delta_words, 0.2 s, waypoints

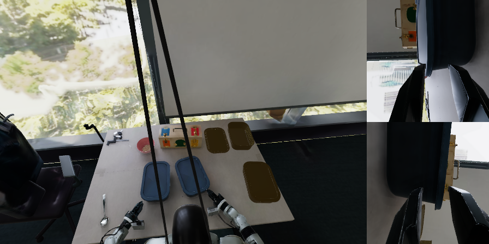R 123 946 348, -65 13 75, -9 -99 9, 24. L -256 945 282, 47 16 87, -3 99 -17, 24. Camera 1007, -2 72 70, 100 2 0

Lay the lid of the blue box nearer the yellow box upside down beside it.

R right 5 up 3 near 7 tipaway 0 L right 12 up 26 near 2 tipnear 5 ccw 3 tipright 6
